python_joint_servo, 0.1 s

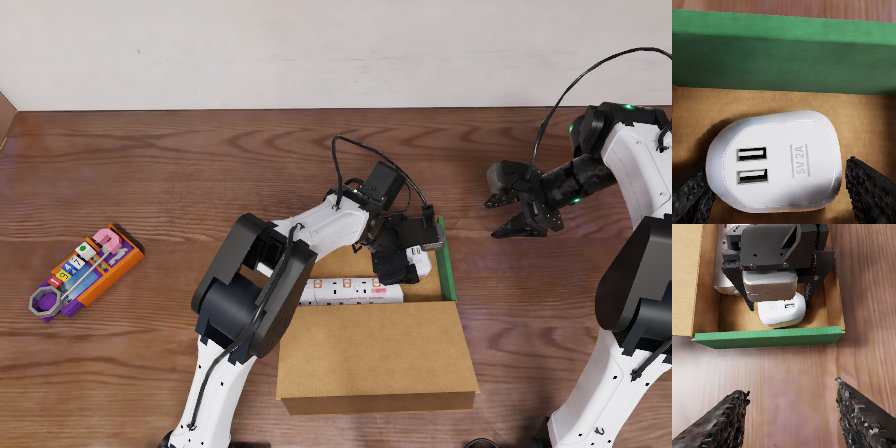R joints -11 119 103 -85 -39 -107, 374 -220 152, -2 64 -77, 100 2 -1, 50. L joints -35 129 90 -32 31 46, 358 -93 20, -3 -57 -82, -100 -5 8, 72. Camera -13 41 818, 50 1 -87, 0 -100 -1
right.servo_j([-0.196, 2.074, 1.797, -1.482, -0.683, -1.862])
right.gripper.move(0.050)
left.servo_j([-0.617, 2.250, 1.563, -0.550, 0.535, 0.796])
left.gripper.move(0.072)

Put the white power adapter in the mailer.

left.servo_j([-0.562, 2.115, 1.615, -0.714, 0.546, 0.842])
left.gripper.move(0.071)
